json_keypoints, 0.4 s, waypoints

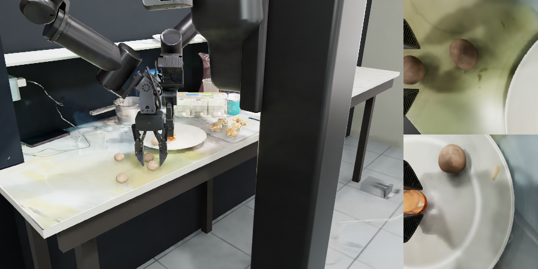R 292 -17 35, 0 0 -100, 70 -71 0, 28. L 151 186 30, 0 0 -100, -71 -71 0, 47. Camera -658 817 517, 64 -68 -36, -73 -69 1
{"right": {"points": [291.6, -16.8, 155.2, 274.8, 0.4, 35.2, 308.8, -33.8, 35.2]}, "left": {"points": [151.0, 185.9, 150.3, 126.9, 162.1, 30.4, 174.5, 209.8, 30.3]}}

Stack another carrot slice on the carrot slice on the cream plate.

{"right": {"points": [291.2, -17.2, 145.5, 276.8, -3.3, 25.4, 305.6, -32.1, 25.6]}, "left": {"points": [149.1, 185.6, 148.9, 125.1, 161.8, 28.9, 173.1, 209.5, 28.9]}}
